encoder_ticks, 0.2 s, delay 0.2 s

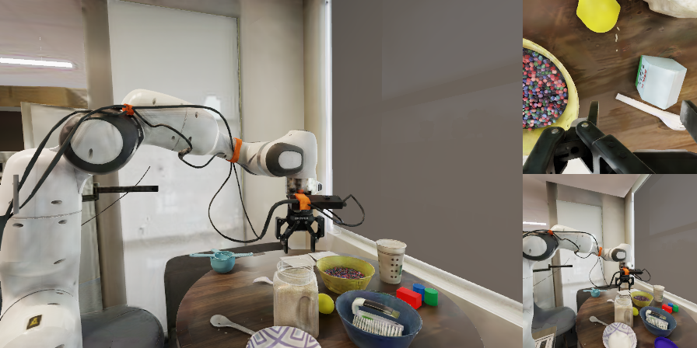R joints 11 4 -8 -103 2 107 -68, 579 42 135, -1 2 -100, -95 31 2, 78. Camera 160 -561 407, 44 89 -6, 90 -45 -2
2178,2098,1959,876,2066,3260,1276,78

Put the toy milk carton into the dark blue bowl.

2191,2039,1971,796,2042,3287,1364,78
